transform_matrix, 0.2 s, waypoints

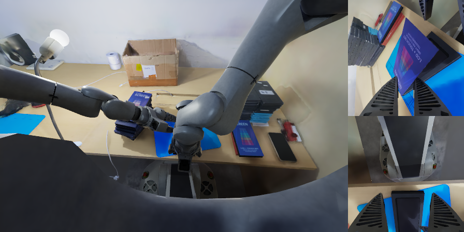R 67 -18 53, 28 -3 -96, 11 99 0, 119. L 210 13 68, 30 -67 -68, -58 44 -69, 40. Base. Head 0 47. Camera -233 26 623, 68 0 -74, 1 -100 0
right matrix: -0.954 0.109 0.278 0.067 0.104 0.994 -0.034 -0.018 -0.280 -0.003 -0.960 0.053; gripper: 0.119
left matrix: -0.756 -0.582 0.301 0.210 -0.602 0.436 -0.668 0.013 0.257 -0.687 -0.680 0.068; gripper: 0.040
base: 0.000 0.000 0.000
head: 0.000 0.822

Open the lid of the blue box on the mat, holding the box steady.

right matrix: -0.912 0.105 0.398 0.071 0.093 0.994 -0.048 -0.020 -0.401 -0.006 -0.916 0.037; gripper: 0.120
left matrix: -0.754 -0.583 0.302 0.210 -0.604 0.435 -0.668 0.013 0.258 -0.686 -0.680 0.068; gripper: 0.041
head: 0.000 0.820
